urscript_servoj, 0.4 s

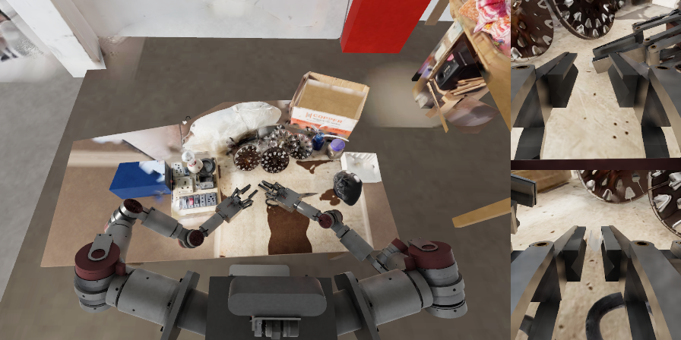R joints 117 -82 -121 -62 67 17 -43, 458 -5 18, 59 72 -38, 75 -66 -8, 14. L joints 38 67 28 -96 39 64 -120, 420 49 52, 70 -60 -38, -65 -76 0, 29. Camera -2 38 1191, 42 0 -91, 0 -100 1
servoj([2.0361, -1.4330, -2.1044, -1.0813, 1.1762, 0.2975, -0.7432]) # right
rq_move(211) # right
servoj([0.6626, 1.1684, 0.4852, -1.6815, 0.6758, 1.1155, -2.0862]) # left
rq_move(165) # left

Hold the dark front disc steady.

servoj([2.0361, -1.4330, -2.1016, -1.0813, 1.1748, 0.2998, -0.7424]) # right
rq_move(230) # right
rq_move(163) # left
